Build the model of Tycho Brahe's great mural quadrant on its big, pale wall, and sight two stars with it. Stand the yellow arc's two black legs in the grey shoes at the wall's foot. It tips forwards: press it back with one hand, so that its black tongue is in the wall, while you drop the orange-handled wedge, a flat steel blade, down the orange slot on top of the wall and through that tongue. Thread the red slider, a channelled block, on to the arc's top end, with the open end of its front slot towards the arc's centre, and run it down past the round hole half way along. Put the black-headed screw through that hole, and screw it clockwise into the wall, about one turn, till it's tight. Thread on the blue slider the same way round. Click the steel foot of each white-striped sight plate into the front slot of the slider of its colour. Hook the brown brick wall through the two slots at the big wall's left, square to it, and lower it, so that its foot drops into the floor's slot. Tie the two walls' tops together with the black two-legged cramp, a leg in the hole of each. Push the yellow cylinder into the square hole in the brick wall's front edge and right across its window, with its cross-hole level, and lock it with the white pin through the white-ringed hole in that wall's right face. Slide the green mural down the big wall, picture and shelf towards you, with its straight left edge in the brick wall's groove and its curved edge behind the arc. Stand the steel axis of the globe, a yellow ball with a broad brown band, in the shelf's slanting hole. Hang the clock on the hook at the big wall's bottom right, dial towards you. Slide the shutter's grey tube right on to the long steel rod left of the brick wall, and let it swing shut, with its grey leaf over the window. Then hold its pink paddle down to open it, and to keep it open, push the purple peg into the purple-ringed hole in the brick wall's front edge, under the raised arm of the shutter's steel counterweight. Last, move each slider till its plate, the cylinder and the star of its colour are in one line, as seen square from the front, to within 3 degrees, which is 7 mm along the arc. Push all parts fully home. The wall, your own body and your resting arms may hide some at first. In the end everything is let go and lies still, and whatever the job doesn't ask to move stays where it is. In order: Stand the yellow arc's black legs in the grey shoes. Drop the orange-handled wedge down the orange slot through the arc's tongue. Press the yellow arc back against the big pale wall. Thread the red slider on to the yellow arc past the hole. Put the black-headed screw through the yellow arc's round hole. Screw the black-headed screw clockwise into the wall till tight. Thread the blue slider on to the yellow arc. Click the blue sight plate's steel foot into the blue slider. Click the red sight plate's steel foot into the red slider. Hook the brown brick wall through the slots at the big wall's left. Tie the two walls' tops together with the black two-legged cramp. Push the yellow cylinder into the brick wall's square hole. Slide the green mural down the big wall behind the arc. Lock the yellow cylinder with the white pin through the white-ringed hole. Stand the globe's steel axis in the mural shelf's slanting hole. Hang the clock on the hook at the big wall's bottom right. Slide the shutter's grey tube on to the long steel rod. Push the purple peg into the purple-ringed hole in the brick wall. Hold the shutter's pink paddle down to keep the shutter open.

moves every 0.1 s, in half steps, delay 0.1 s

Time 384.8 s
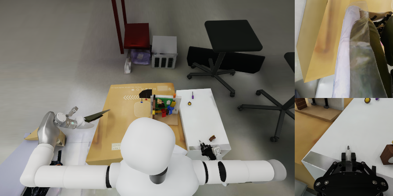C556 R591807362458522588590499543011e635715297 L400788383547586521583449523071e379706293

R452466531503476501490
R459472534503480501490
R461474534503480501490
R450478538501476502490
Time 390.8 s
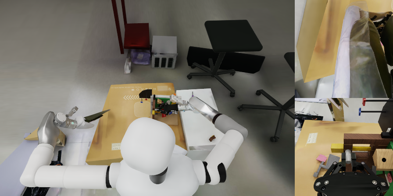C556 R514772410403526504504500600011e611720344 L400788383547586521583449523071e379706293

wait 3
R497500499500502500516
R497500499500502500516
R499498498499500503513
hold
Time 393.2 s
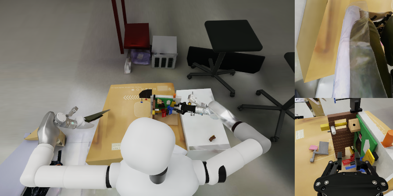C556 R546767412410530532535502594025e628711325 L400788383547586521583449523071e379706293

R544518509495526498500
R541522512494528496505
R539526513494530496505
R538528516495532498505
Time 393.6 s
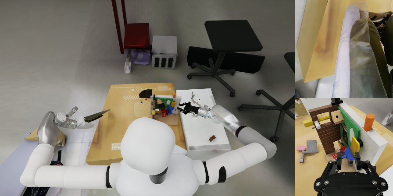C556 R553771416420533549553504584029e631709319 L400788383547586521583449523071e379706293

R540532517492534496500
R539538518492536496500
R536538521492536496500
R530542519492534496500
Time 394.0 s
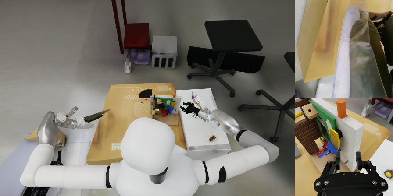C556 R561777422436537568574505567031e632710317 L400788383547586521583449523071e379706293

R527538522494534496500
R519536516493530498505
R515532516493526498506
R517532517495526498506
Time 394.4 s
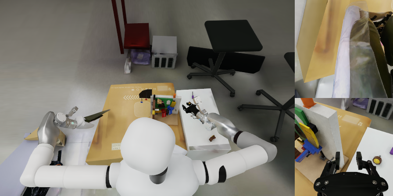C556 R567784427455542579588505547035e631712318 L400788383547586521583449523071e379706293

R517530517495526498500
R515530518496526500500
R514528520497526499500
R516530520497528497500
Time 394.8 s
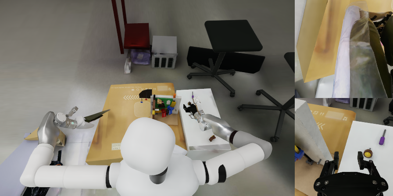C556 R572790431473545585596504528038e628715322 L400788383547586521583449523071e379706293

R516528520495528498500
R516528520496526500505
R517528522497526499505
R516528520497524497505
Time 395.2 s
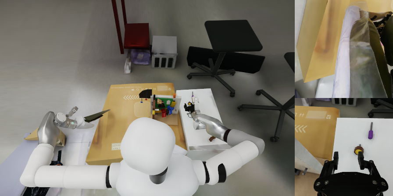C556 R577796436493547588600502507042e624720327 L400788383547586521583449523071e379706293

R511522517496520500500
R511518513497516499500
R507510508500510500500
R504510505498508501500
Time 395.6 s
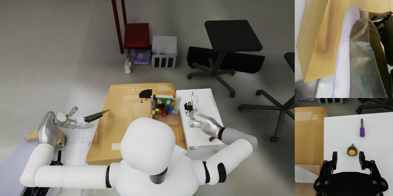C556 R578799439503549587600501496044e620724331 L400788383547586521583449523071e379706293

R509510507497510499500
R507510508499510498500
R507510506500508500500
R508510505498508501500
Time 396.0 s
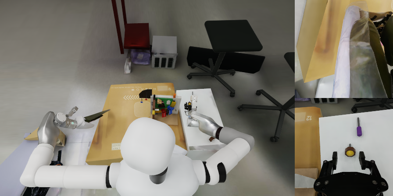C556 R579801440509550586599500490044e618726333 L400788383547586521583449523071e379706293

R510510505498508501500
R506508504500506500500
R504506500
hold
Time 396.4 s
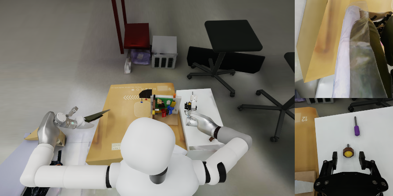C556 R580802441512550586599500486044e617727334 L400788383547586521583449523071e379706293

R504502500
R504502500
hold
hold
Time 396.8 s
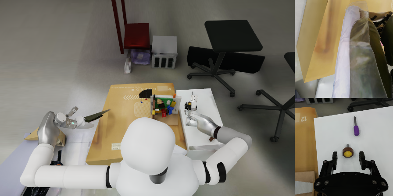C556 R581802441513550586599500485044e616728334 L400788383547586521583449523071e379706293

hold
R502514510
R504524518
R503522514
R502518512
R500518513
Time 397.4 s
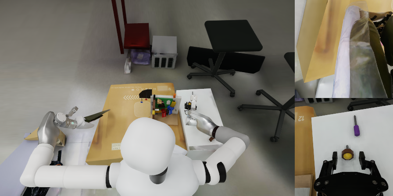C556 R582806444513550586599500485044e614729336 L400788383547586521583449523071e379706293

R502516510
R500514506
R500510504
R500508506
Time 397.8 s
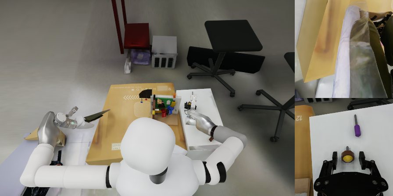C556 R582808446513550586599501485044e612731337 L400788383547586521583449523071e379706293

R500510506
R502512506
R500510504
R501504502
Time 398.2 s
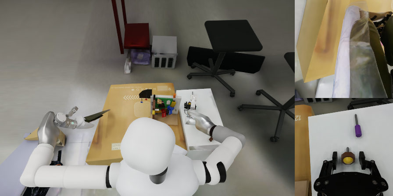C556 R582810448513550586599501485044e611731337 L400788383547586521583449523071e379706293

hold
R499502498499500498460
R499502498499500498460
R497502499500500500468
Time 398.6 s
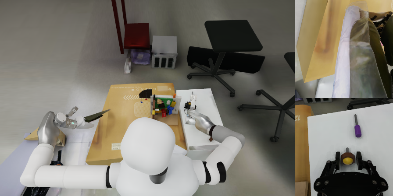C556 R582810448513550586599500485026e611732338 L400788383547586521583449523071e379706293

R499502498500500500474
R499502498498500501474
R499502498498500501474
hold
hold
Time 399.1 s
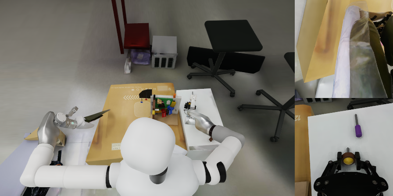C556 R582810448513550586599500485026e612731337 L400788383547586521583449523071e379706293

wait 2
R499480492
R498458484498498501490
R495436481502492493490
R493428477503488486490
R485428471502484482490
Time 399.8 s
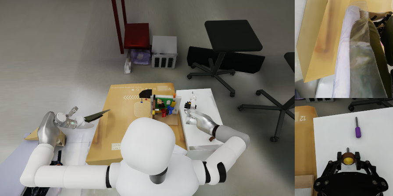C556 R580801443511551585599496489027e616725335 L400788383547586521583449523071e379706293

R484426470502482478490
R482422468502482478490
R481422467502482478490
R482422468502482478490
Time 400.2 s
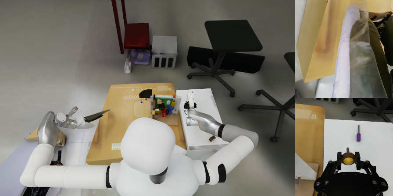C556 R575786435508549587598480502027e622716333 L400788383547586521583449523071e379706293

R482424468502482478490
R489450483504490488490
R499480498
R504498500
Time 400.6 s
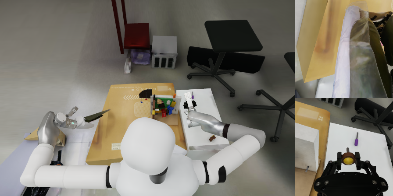C556 R573777431505548587595472510027e625709331 L400788383547586521583449523071e379706293

hold
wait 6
R491470486500492489490
R481442471499484481490
R475422469503482480490
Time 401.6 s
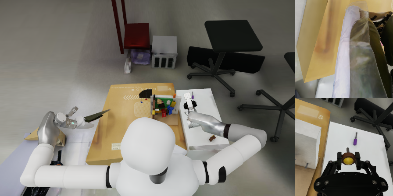C556 R571772428504548587592465515027e626705330 L400788383547586521583449523071e379706293

R479422467503482480490
R483438472502486482490
R487450481501488487490
R485464484500488489490
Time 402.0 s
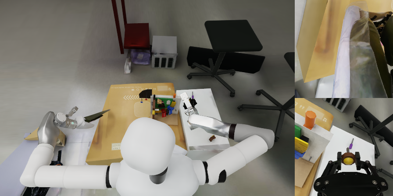C556 R567760422500547588585453525027e628698326 L400788383547586521583449523071e379706293

R489466487502490489490
R489470487502488489490
R486472490502486489490
R488474492501486487490
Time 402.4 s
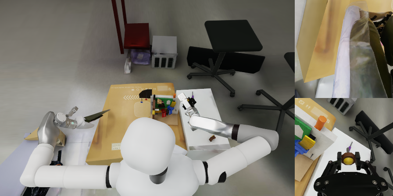C556 R564755419496547588578446532027e630695323 L400788383547586521583449523071e379706293

R486476490500484487490
R485478493500482487490
R485478495501482487490
R485480495501480487490
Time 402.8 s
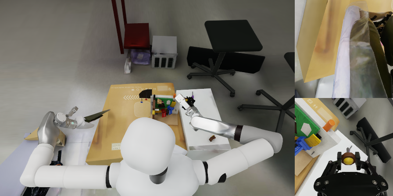C556 R561751417489548587567439542027e631693319 L400788383547586521583449523071e379706293

R483484496501478487490
R484486497501478487490
R483488500501478487490
R484488502503476486490
